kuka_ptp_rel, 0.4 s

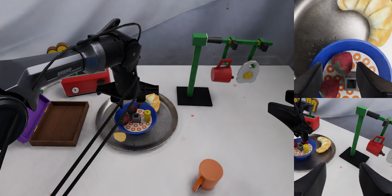R joints -25 53 -24 81 57 -111, 265 -249 247, 82 47 -32, 53 -84 10, 41. L joints -36 129 -109 8 63 -34, 436 47 84, 25 1 -97, -2 -100 -1, 42. Camera 17 -5 497, 73 0 -68, -1 -100 -1

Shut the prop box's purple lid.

R: GRIP(42.5)
L: PTP_REL {A1 8.01, A2 -9.26, A3 12.70, A4 2.00, A5 -9.83, A6 2.91}
L: GRIP(41.9)
